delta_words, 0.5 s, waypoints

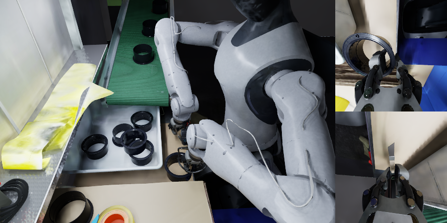R 41 772 758, -11 94 31, -94 0 -35, 11. L 97 712 497, -8 97 24, 100 7 4, 18. Camera 818, 0 65 76, 100 0 0

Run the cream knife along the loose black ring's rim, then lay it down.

R left 5 down 17 away 5 tipaway 0 close 11 L left 1 down 42 near 1 tipright 1 close 18
